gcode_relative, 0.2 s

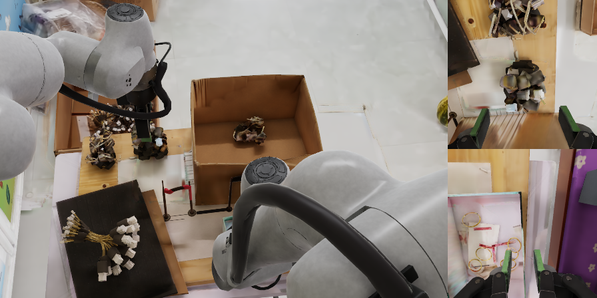R 291 -154 61, 1 -9 -100, -98 -18 1, 28. L 610 124 117, 0 0 -100, 100 5 0, 85. Camera -183 -49 1120, 58 -1 -81, -1 -100 0

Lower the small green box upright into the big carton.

T1 G91 G1 X0.6 Y-0.5 Z-5.3 A0.0 B0.0 C0.0 S28.3
T2 G91 G1 X0.0 Y0.0 Z0.0 A0.0 B0.0 C0.0 S85.6
